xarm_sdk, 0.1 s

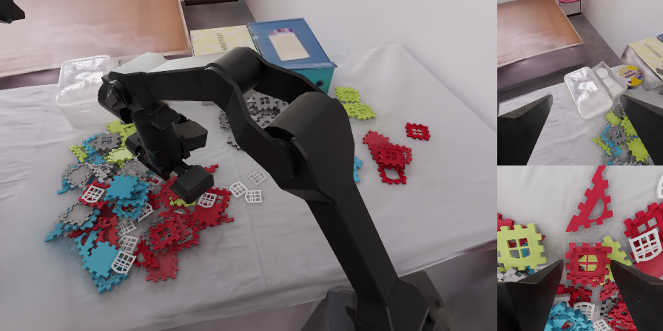R 222 35 23, 2 -1 -100, -57 -82 0, 57. L 353 345 278, 76 2 -65, 1 -100 -1, 86. Camera -97 -156 501, 63 9 -77, 15 -99 1
right.set_servo_cartesian([221.5, 34.7, 23.3, -179.8, -1.2, -34.6])
right.set_gripper_position(566)
left.set_servo_cartesian([353.0, 345.4, 278.2, -178.7, -49.4, -0.2])
left.set_gripper_position(850)

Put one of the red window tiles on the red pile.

right.set_servo_cartesian([221.5, 34.7, 23.3, -179.8, -1.2, -35.1])
right.set_gripper_position(335)
left.set_servo_cartesian([353.2, 345.2, 278.2, -178.8, -49.4, -0.2])
